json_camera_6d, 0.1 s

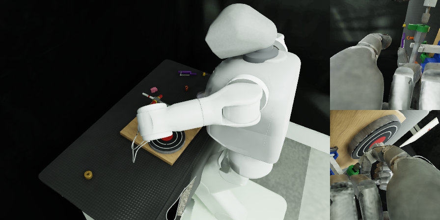R 166 16 1353, -43 90 11, 80 43 -41, 7, tips -38 -89 191, -35 -101 190, -21 -77 97, -3 -80 91, 17 -87 79. L 31 -9 1307, 82 -33 46, -41 22 89, 20, tips -42 86 193, -41 113 193, -20 80 101, 0 82 92, 19 85 84. Camera 1086, 1 -70 -71
{"right": {"position": [0.166, 0.016, 1.353], "rotation": [0.415, 0.086, 0.906, 0.803, 0.433, -0.409], "gripper": 0.007, "thumb": [-0.038, -0.089, 0.191], "index": [-0.035, -0.101, 0.190], "middle": [-0.021, -0.077, 0.097], "ring": [-0.003, -0.080, 0.091], "little": [0.017, -0.087, 0.079]}, "left": {"position": [0.031, -0.009, 1.307], "rotation": [0.392, 0.919, -0.049, -0.408, 0.221, 0.886], "gripper": 0.020, "thumb": [-0.042, 0.086, 0.193], "index": [-0.041, 0.113, 0.193], "middle": [-0.020, 0.080, 0.101], "ring": [0.000, 0.082, 0.092], "little": [0.019, 0.085, 0.084]}}

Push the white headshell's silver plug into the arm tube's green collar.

{"right": {"position": [0.164, 0.015, 1.354], "rotation": [0.414, 0.085, 0.906, 0.804, 0.433, -0.408], "gripper": 0.000, "thumb": [-0.038, -0.089, 0.191], "index": [-0.035, -0.101, 0.190], "middle": [-0.021, -0.077, 0.097], "ring": [-0.003, -0.080, 0.091], "little": [0.017, -0.087, 0.079]}, "left": {"position": [0.031, -0.009, 1.307], "rotation": [0.391, 0.919, -0.049, -0.409, 0.221, 0.885], "gripper": 0.020, "thumb": [-0.042, 0.086, 0.193], "index": [-0.041, 0.113, 0.193], "middle": [-0.020, 0.080, 0.101], "ring": [0.000, 0.082, 0.092], "little": [0.019, 0.086, 0.084]}}
